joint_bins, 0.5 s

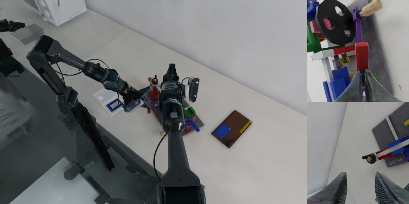R joints 43 70 -63 -8 37 104, 272 -66 317, 64 45 -62, -50 -36 -79, 34. L joints -47 84 -40 -2 10 82, 227 18 139, 40 -53 -75, -62 45 -64, 5. Camera -153 -356 907, 44 39 -81, 67 -75 0

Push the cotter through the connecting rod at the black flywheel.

127 128 128 130 129 125 86 138 130 129 159 65 61 0
